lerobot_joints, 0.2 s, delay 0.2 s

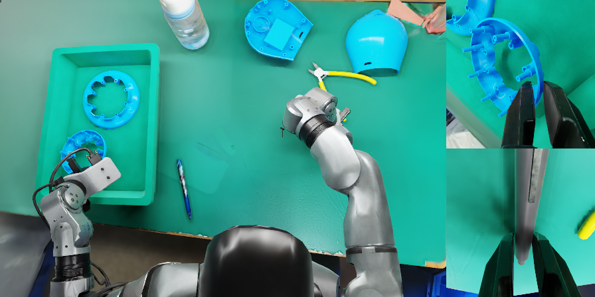R joints -98 -11 107 55 55 73 54, 281 -121 14, -20 -25 -95, 79 -61 0, 14. L joints 31 65 41 -16 13 22 -62, 171 404 82, 37 19 -91, -78 -46 -42, 10. Camera 151 1 851, 11 14 -98, 6 -99 -13
{"right_j1.pos": -97.6, "right_j2.pos": -10.5, "right_j3.pos": 107.0, "right_j4.pos": 54.9, "right_j5.pos": 55.1, "right_j6.pos": 72.7, "right_j7.pos": 54.0, "right_grip.pos": 17, "left_j1.pos": 30.6, "left_j2.pos": 64.8, "left_j3.pos": 41.1, "left_j4.pos": -15.7, "left_j5.pos": 13.5, "left_j6.pos": 21.7, "left_j7.pos": -62.1, "left_grip.pos": 12}

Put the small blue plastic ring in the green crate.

{"right_j1.pos": -97.6, "right_j2.pos": -10.5, "right_j3.pos": 107.1, "right_j4.pos": 55.0, "right_j5.pos": 55.1, "right_j6.pos": 72.7, "right_j7.pos": 54.1, "right_grip.pos": 0, "left_j1.pos": 28.7, "left_j2.pos": 64.7, "left_j3.pos": 39.1, "left_j4.pos": -14.1, "left_j5.pos": 14.4, "left_j6.pos": 23.0, "left_j7.pos": -59.1, "left_grip.pos": 0}
